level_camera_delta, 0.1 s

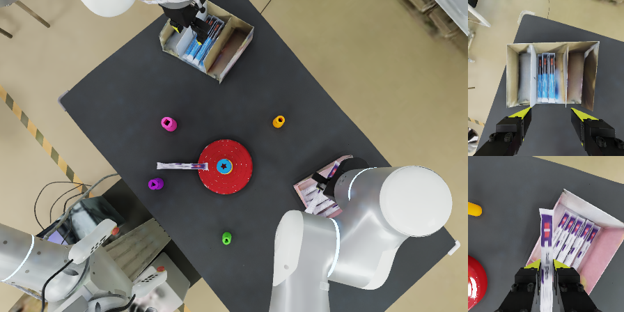R 251 737 -53, -2 100 -2, 84 1 -54, 16. L -118 692 365, 0 100 0, 86 0 -51, 59. Camera 845, 0 100 5, 100 0 0

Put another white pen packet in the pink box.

R522511498500513499484 L500500500500500500501
